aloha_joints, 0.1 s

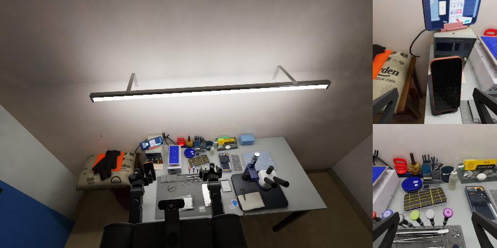R joints 1 4 -1 -114 -6 -1 44, 447 -225 171, 94 0 -35, -1 -100 -3, 99. L joints -1 -5 1 112 6 1 -43, 448 224 161, 93 -1 -37, 0 -100 2, 99. Camera -124 -50 1196, 70 -4 -72, -7 -100 -2
[-0.013, -0.085, 0.020, 1.962, 0.107, 0.020, -0.755, 0.99, 0.012, 0.070, -0.025, -1.985, -0.099, -0.023, 0.763, 0.99]

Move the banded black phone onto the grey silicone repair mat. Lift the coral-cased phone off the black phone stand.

[0.006, -0.077, 0.013, 1.961, 0.095, 0.031, -0.807, 0.99, 0.001, 0.085, -0.022, -1.983, -0.101, -0.001, 0.778, 0.99]
